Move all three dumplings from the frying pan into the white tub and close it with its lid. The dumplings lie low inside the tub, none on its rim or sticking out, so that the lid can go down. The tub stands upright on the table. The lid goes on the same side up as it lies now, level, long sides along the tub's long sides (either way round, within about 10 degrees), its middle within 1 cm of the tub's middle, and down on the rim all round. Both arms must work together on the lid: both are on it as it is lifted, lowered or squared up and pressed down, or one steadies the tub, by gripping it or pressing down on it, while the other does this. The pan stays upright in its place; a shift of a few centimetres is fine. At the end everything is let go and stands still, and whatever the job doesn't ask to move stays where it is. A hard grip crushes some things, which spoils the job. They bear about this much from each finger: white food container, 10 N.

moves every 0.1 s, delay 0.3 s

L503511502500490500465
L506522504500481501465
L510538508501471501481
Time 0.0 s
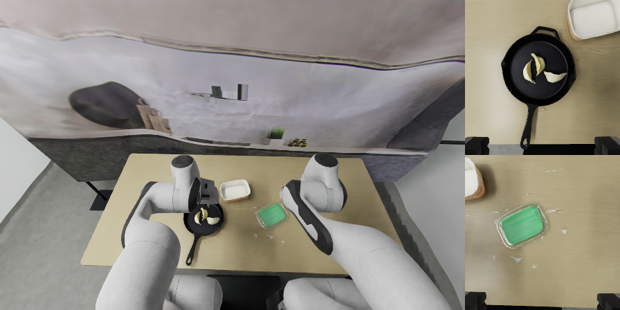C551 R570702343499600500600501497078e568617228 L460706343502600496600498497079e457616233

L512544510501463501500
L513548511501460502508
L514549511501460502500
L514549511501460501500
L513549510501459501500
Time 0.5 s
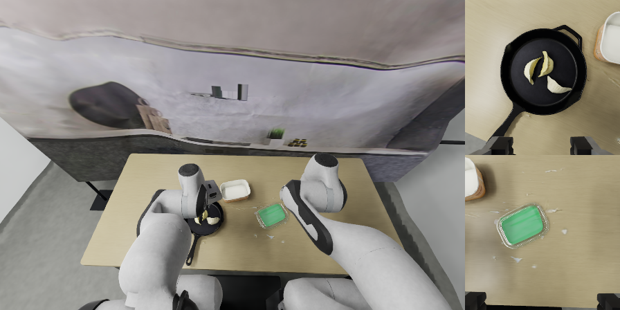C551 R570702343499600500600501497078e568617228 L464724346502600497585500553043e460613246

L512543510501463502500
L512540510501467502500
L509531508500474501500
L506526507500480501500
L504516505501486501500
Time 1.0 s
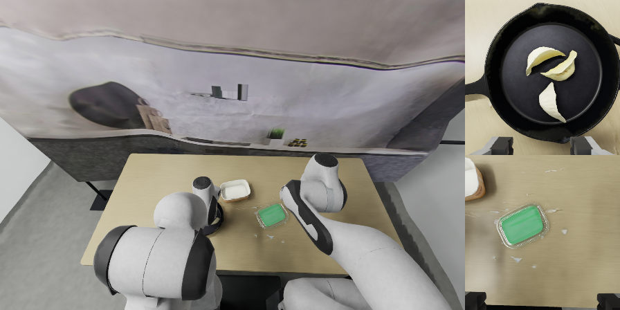C551 R570702343499600500600501497078e568617228 L471748350501600500528500596043e462611272

L503511504501491501500
L501505501500495500500
L500502501
hold
hold
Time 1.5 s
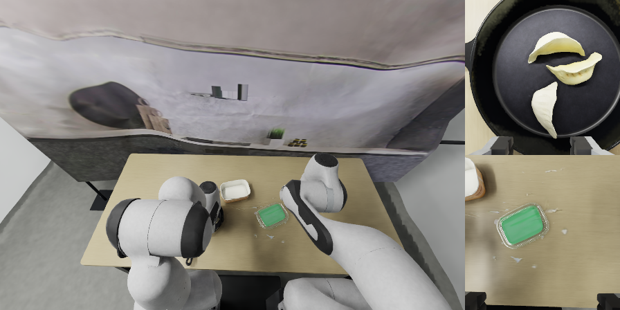C551 R570702343499600500600501497078e568617228 L473756352500600500504500600043e459614287

L494511501
L487521502500501500500
L488529503
L494529503
L501523502
L501519501
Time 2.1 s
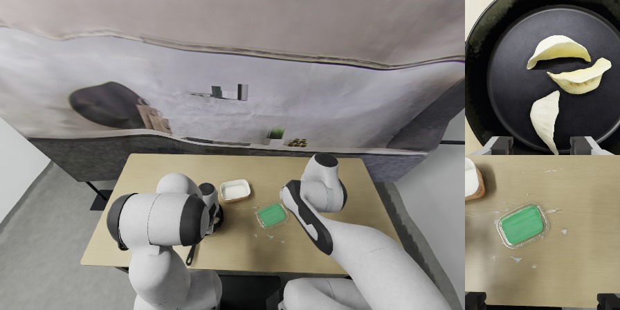C551 R570702343499600500600501497078e568617228 L469764352500600500505500600043e457617294

L499514501
L499511501
L500506501
L500502501
hold
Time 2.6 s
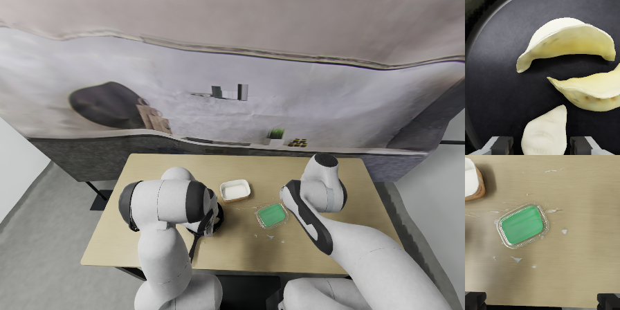C551 R570702343499600500600501497078e568617228 L469773352500600500505500600043e457623306

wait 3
L500500500500500500495
L500500500500500500495
L500500500500500500493
L500500500500500500493
L500500500500500500495
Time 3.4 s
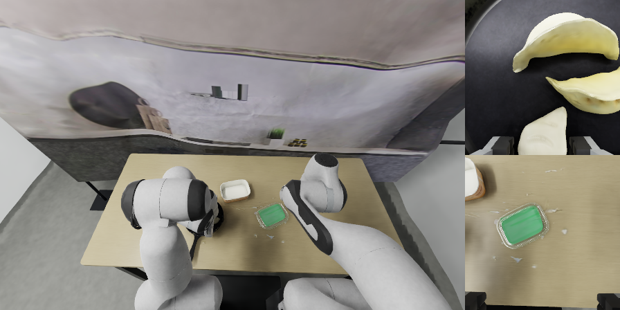C551 R570702343499600500600501497078e568617228 L469773353500600500505500600033e457623307

L500500500500500500493
L500500500500500500493
L500500500500500500495
L500500500500500500493
L500500500500500500495
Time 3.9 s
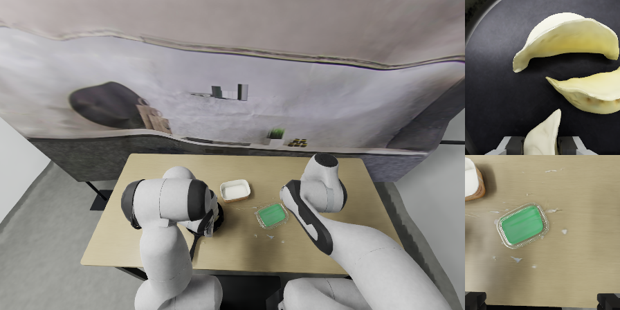C551 R570702343499600500600501497078e568617228 L469773353500600500505500600024e457623307

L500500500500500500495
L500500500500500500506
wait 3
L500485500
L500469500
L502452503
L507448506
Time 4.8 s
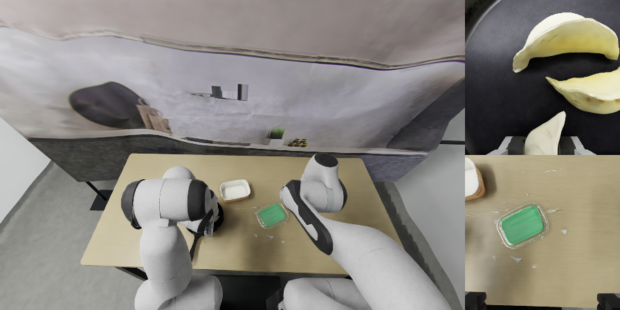C551 R570702343499600500600501497078e568617228 L470772353500600500505500600023e458621303

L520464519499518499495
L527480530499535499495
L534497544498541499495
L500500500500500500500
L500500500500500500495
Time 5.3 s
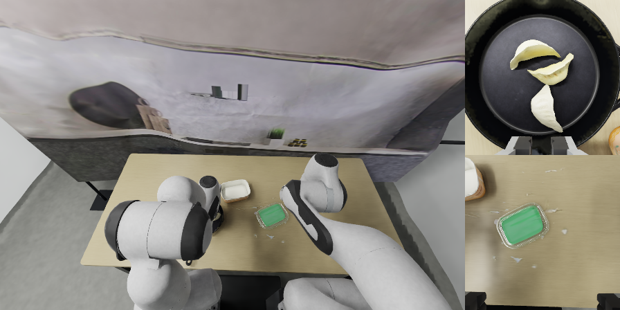C551 R570702343499600500600501497078e568617228 L477751361500600501531499595000e460614286

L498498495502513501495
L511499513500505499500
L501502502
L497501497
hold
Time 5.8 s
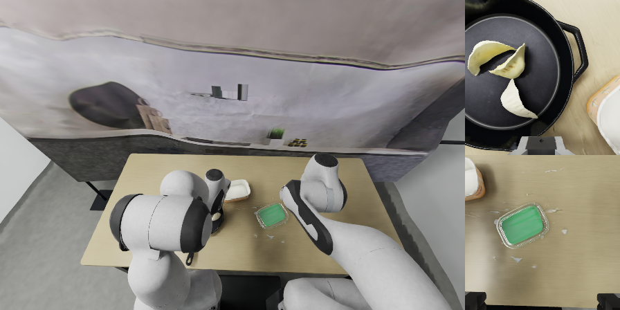C551 R570702343499600500600501497078e568617228 L481751366500600501547499588000e460615290

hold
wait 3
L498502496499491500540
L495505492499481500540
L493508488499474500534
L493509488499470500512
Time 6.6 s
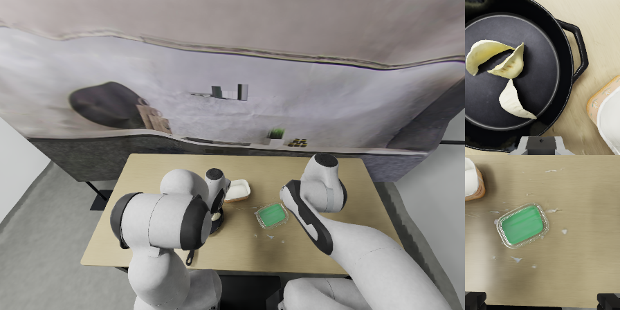C551 R570702343499600500600501497078e568617228 L479752365500600501541499591010e459615291

L494508489499475500500
L495507492500480500500
L497505495500486500500
L498504496500491500500
L500502499500496500500
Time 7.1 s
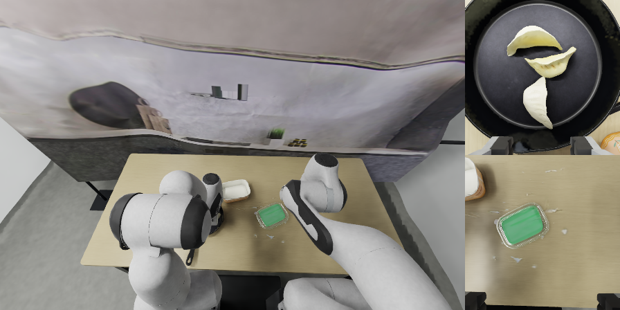C551 R570702343499600500600501497078e568617228 L476755359500600499495501600043e459615291

hold
hold
hold
hold
L494512500500497500505
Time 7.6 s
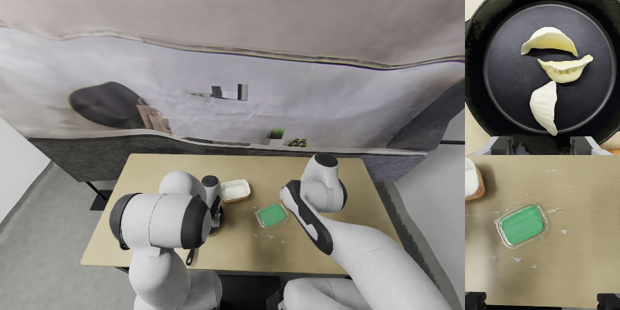C551 R570702343499600500600501497078e568617228 L475756358500600499488501599043e458616293

L487522500501494500505
L488530500501496500505
L495529501
L501523501
L501519502
L499513501
L500510501
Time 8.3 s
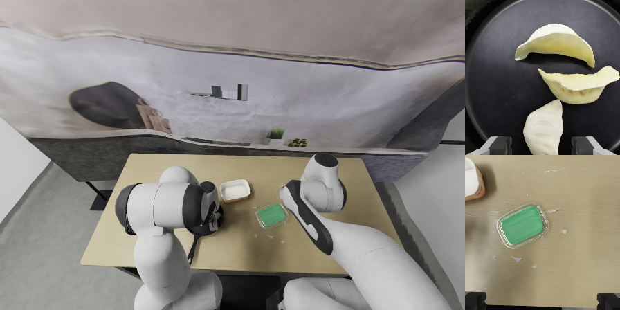C551 R570702343499600500600501497078e568617228 L471769358500600499483501598045e456621303

L500505501
hold
hold
hold
hold
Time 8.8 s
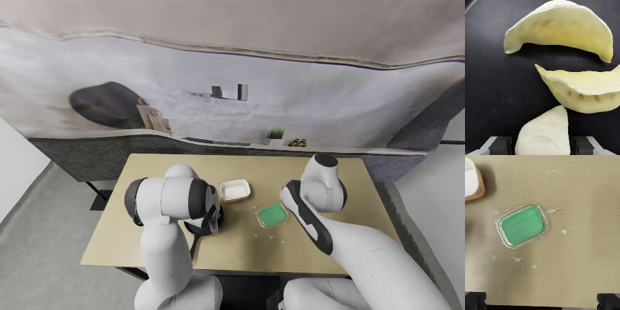C551 R570702343499600500600501497078e568617228 L471774358500600500483501598045e457625309

L500500500500500500495
L500500500500500500495
L500500500500500500495
L500500500500500500493
L500500500500500500493
L500500500500500500493
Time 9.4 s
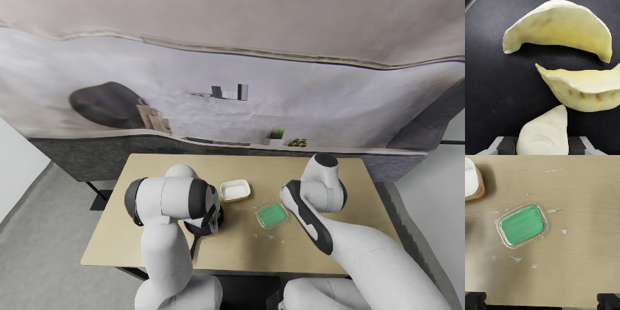C551 R570702343499600500600501497078e568617228 L471774358500600500483500598037e457625309

L500500500500500500493
L500500500500500500493
L500500500500500500493
L500500500500500500495
L500500500500500500495
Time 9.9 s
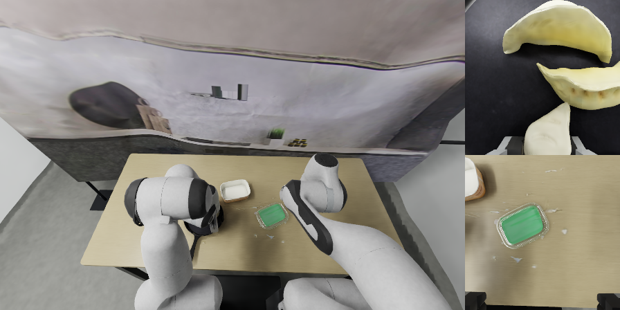C551 R570702343499600500600501497078e568617228 L471774358500600500483500598024e457625309

L500500500500500500506
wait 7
L500485500
L500471500
L502455502
L506452504
L515464512499515500500
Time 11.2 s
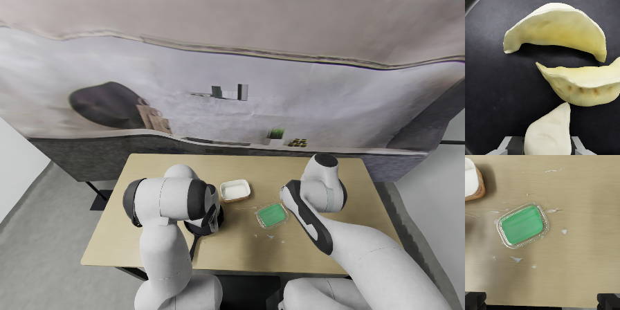C551 R570702343499600500600501497078e568617228 L471768359500600500482500598024e457622305

L519477519499529500500
L524492529499536499500
L527498533499540499500
L531501536499541499500
L532501537499541500500
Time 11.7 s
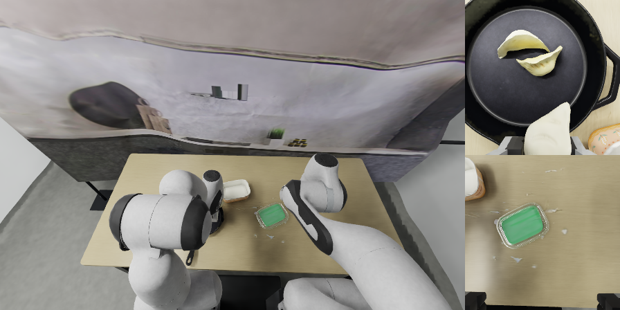C551 R570702343499600500600501497078e568617228 L479752367500600500520500598024e459616293

L527501534499542500500
L524503530499541500500
L525505530500532499500
L528506533500524499500
L526507530499518500500
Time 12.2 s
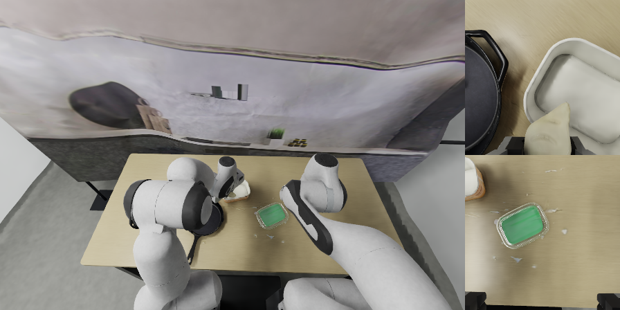C551 R570702343499600500600501497078e568617228 L494752384500600500584500554024e459623306

L522507525499514501500
L514506517500510500500
L510505511500507500500
L504502504499503500500
L502500501
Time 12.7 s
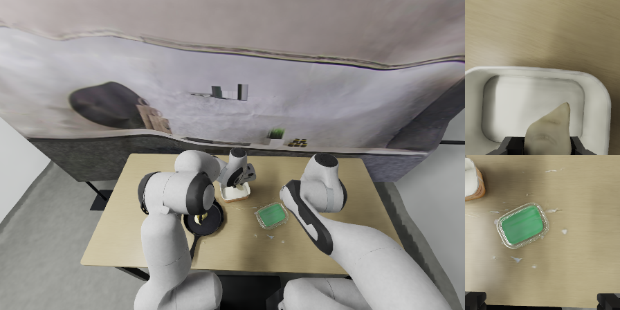C551 R570702343499600500600501497078e568617228 L507755397500600500597500524024e459631317

hold
hold
hold
hold
hold
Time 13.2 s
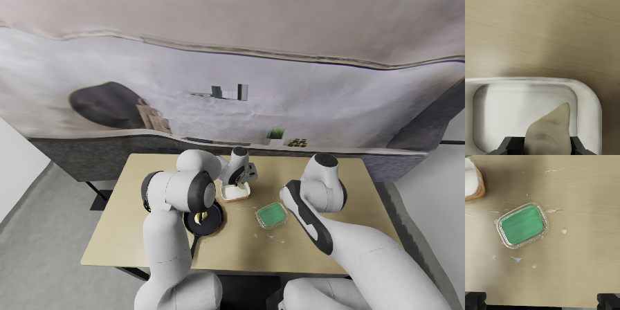C551 R570702343499600500600501497078e568617228 L507756398500600500598500522024e460633319

hold
hold
L504512500500501500500
L508523501501502500500
L508532502
L503532503
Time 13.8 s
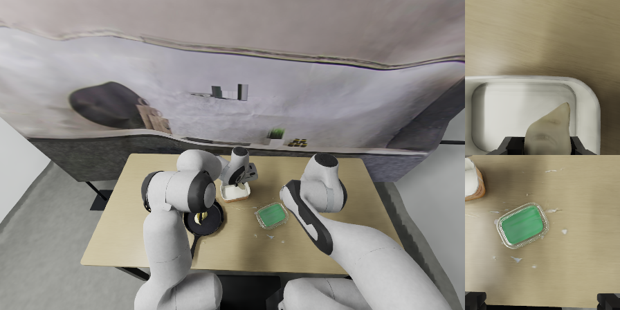C551 R570702343499600500600501497078e568617228 L508757398500600499598500521024e460634320

L500522503
L502515503
L503506502
L501501501
hold
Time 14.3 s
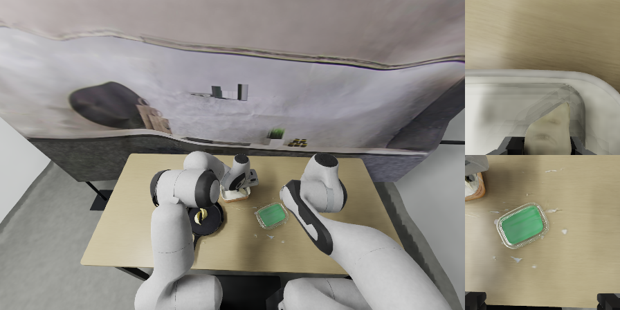C551 R570702343499600500600501497078e568617228 L510770398500600500598500520024e462641326

hold
L498497500500500500514
L497495500500500500509
L497478499500500500506
L499464499
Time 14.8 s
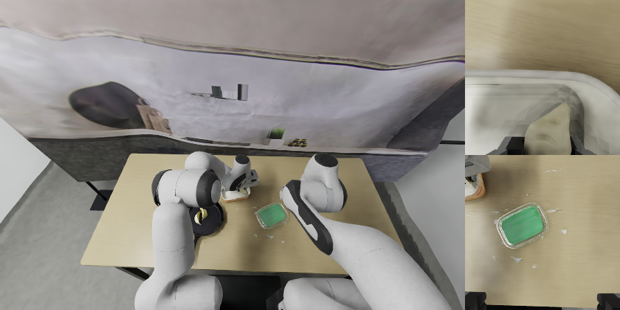C551 R570702343499600500600501497078e568617228 L510770398500600500598500520026e463640325

L488454488
L475458478499501500500
L457479464499503499500
L449494459500503499500
L447503455500503498500
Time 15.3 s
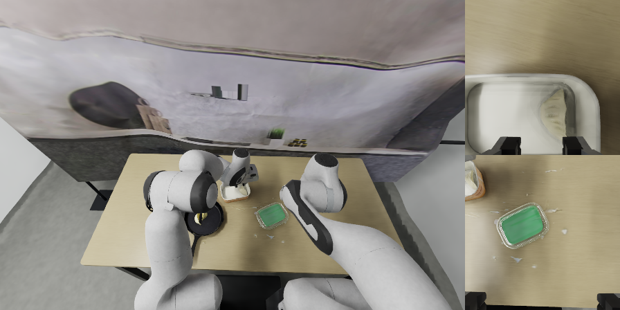C551 R570702343499600500600501497078e568617228 L505753395499600500598501520031e460630315

L447500456501504499500
L447498457501504500500
L448500457501503500500
L452504459500503499500
L454506463500503499500
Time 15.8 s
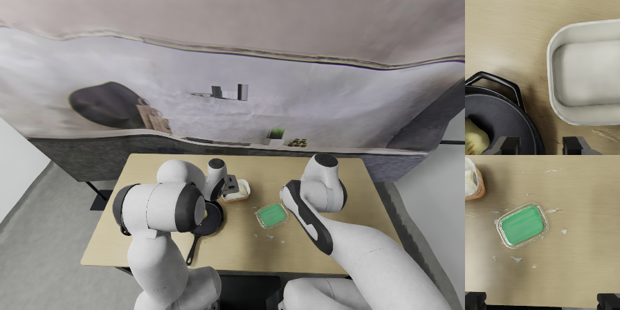C551 R570702343499600500600501497078e568617228 L475752374499600500599501513031e454618298

L464508471
L470508477501502500500
L482506485
L487503490
L495501496
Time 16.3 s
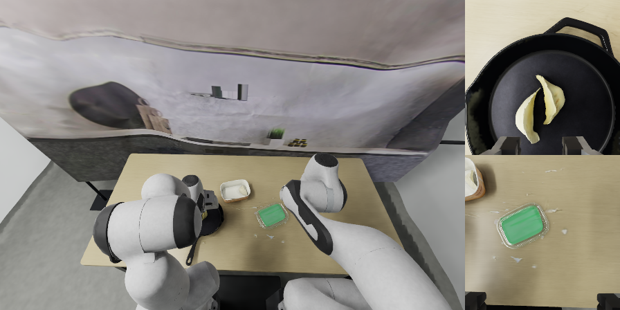C551 R570702343499600500600501497078e568617228 L453755357500600500600500509031e453614287

hold
hold
hold
L500511505500502500500
L498522508
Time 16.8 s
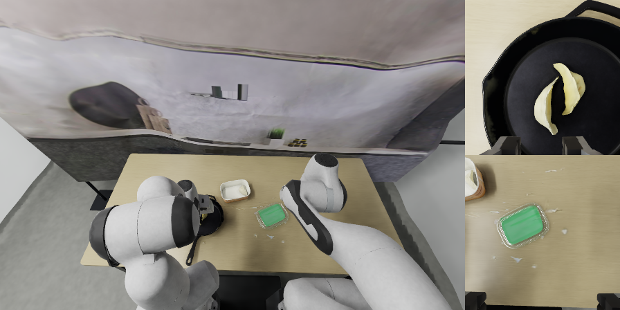C551 R570702343499600500600501497078e568617228 L449756354500600500600500508031e451615289

L498532508
L497531505
L500523503
L500519502
L499514501
L500512501
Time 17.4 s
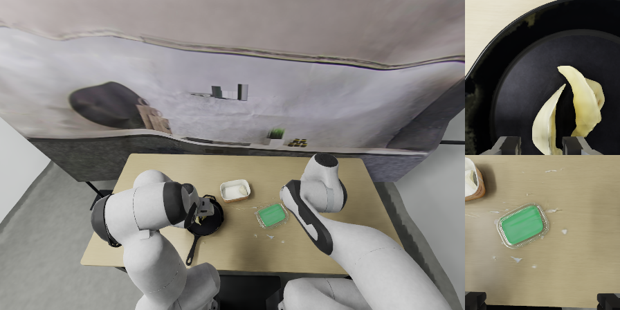C551 R570702343499600500600501497078e568617228 L449769356500600500600500507031e445621301

L500506501
L500503501
hold
hold
hold
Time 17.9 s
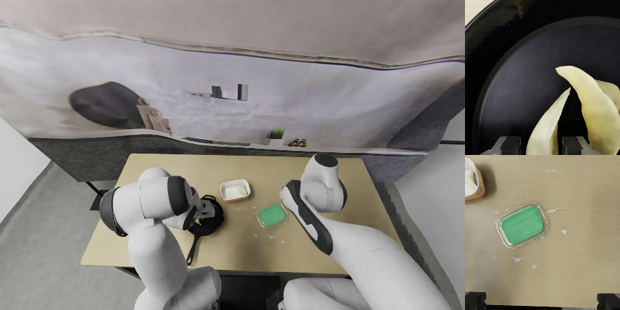C551 R570702343499600500600501497078e568617228 L449773356500600500600500507031e444624307

hold
L500500500500501500495
L500500500500501500495
L500500500500500500493
L500500500500500500493
L500500500500500500495
L500500500500500500493
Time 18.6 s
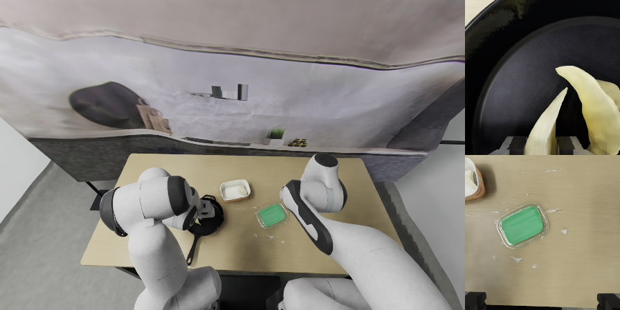C551 R570702343499600500600501497078e568617228 L449773356500600500600500506022e444624307

L500500500500500500495
L500500500500500500495
L500500500500500500506
hold
L500486500
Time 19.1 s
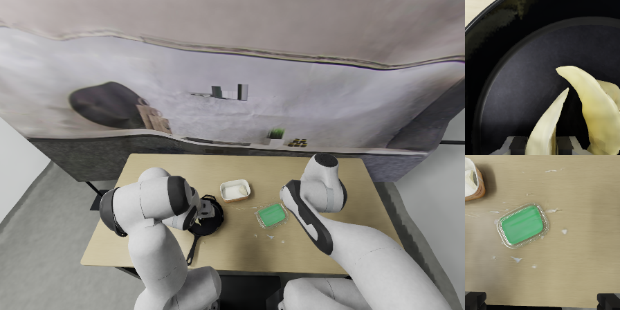C551 R570702343499600500600501497078e568617228 L449773356500600500600500506020e445623304

L500471500
L502454502
L507449503
L527462517499499499500
L541476528499497499500
L551492539499496499500
L548499540499496500500
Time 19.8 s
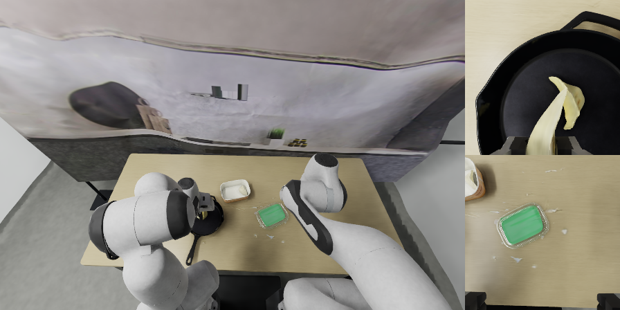C551 R570702343499600500600501497078e568617228 L453754360500600501600500507020e450616292

L547503541499496500500
L549502541499496500500
L545503538499496501500
L541505534500497501500
L531508527
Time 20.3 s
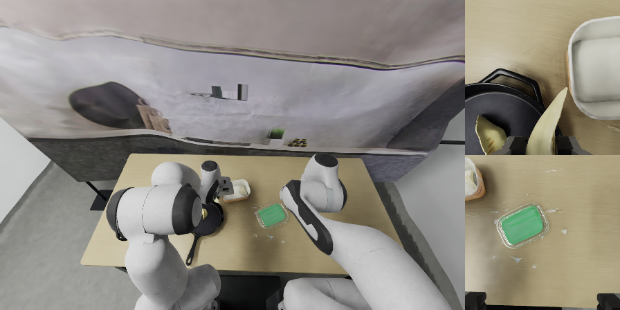C551 R570702343499600500600501497078e568617228 L480752380502600500599498514020e454620301

L525507522500499501500
L516504514
L511502510
L504501504
hold
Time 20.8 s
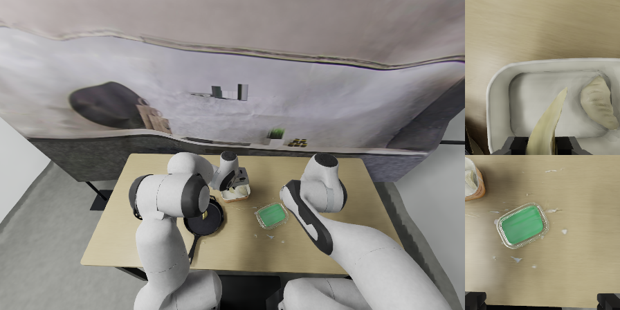C551 R570702343499600500600501497078e568617228 L497755393501600500599499517020e456628313

hold
hold
hold
L500511500
L500523500500499500500
L501533500
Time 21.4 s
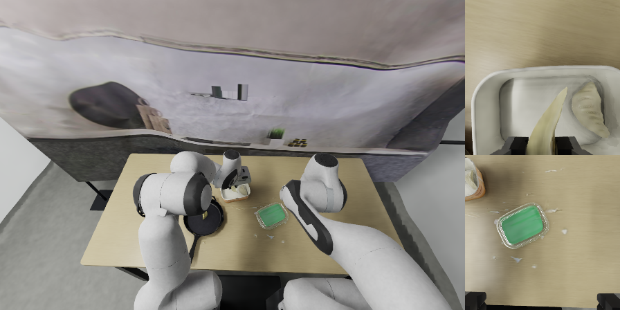C551 R570702343499600500600501497078e568617228 L498756394500600500599500517020e457630316

L501532501
L507521503
L514514505
L516506505
L512503504
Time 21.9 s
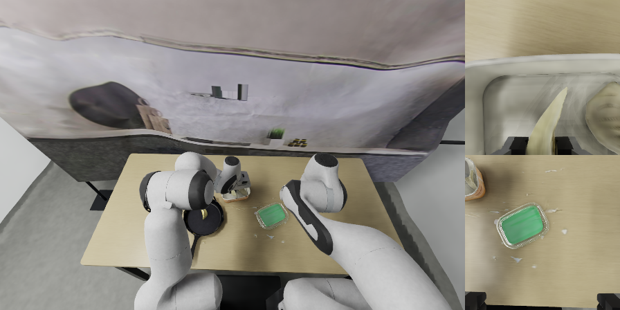C551 R570702343499600500600501497078e568617228 L499769394501600500598500518020e459636322

L505500502
hold
hold
hold
hold
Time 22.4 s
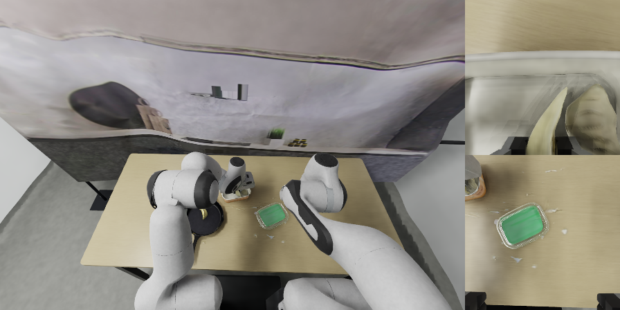C551 R570702343499600500600501497078e568617228 L504770395500600500598500518020e461638324

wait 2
L499498500500500500514
L497495500500500500509
L497480500500500500506
L498466498
L490455489
L480455480499499500500
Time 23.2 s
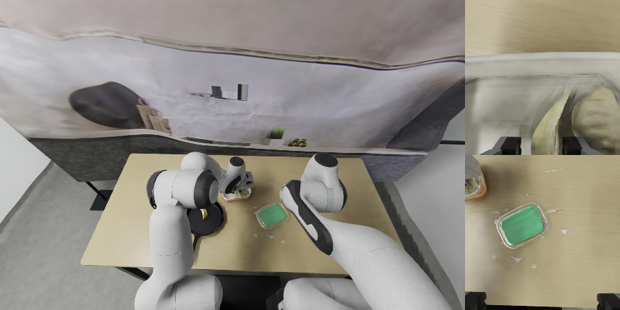C551 R570702343499600500600501497078e568617228 L503768396500600501598499518030e461635321

L462474466499498499500
L453491458499498499500
L450503454500497499500
L451501456501497499500
L454501459500498500500
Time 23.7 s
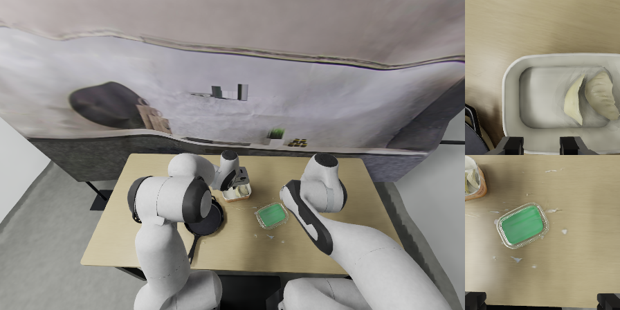C551 R570702343499600500600501497078e568617228 L489752384500600499598500521027e457623305

L458504461500498500500
L467508470
L473508476501499500500
L483506485
L489503490
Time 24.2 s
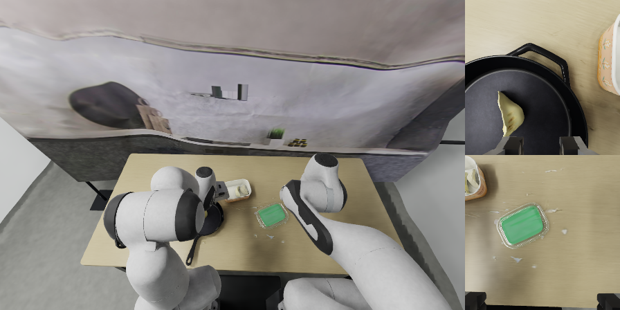C551 R570702343499600500600501497078e568617228 L465754365500600500597500525027e454616293

L495500495
L498499498
hold
hold
hold
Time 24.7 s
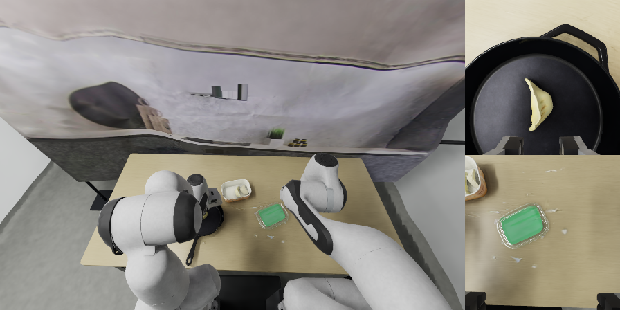C551 R570702343499600500600501497078e568617228 L460756361500600500597500526027e453616292

L499510505500497500514
L497521512500494500514
L498531512500496500509
L498532507
L500524502
L500519501
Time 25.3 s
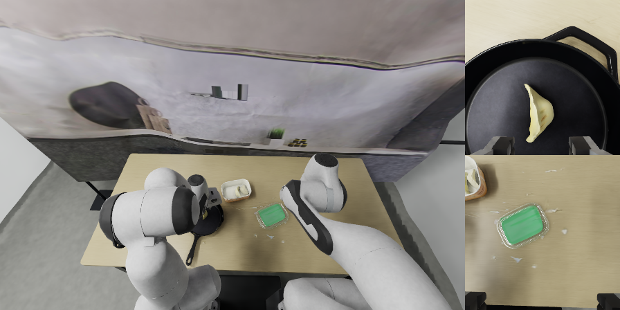C551 R570702343499600500600501497078e568617228 L459763364500600500595500531041e451619298

L499515501
L499512500
L500506501
L500502501
hold
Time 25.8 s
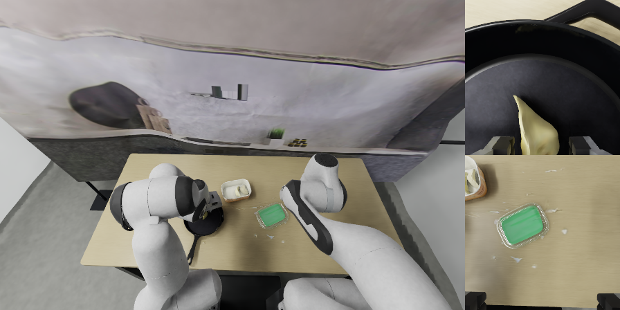C551 R570702343499600500600501497078e568617228 L459773364500600500595500531041e449625309

hold
hold
hold
L500501499499500500495
L500500500499500500495
L500500500500500500493
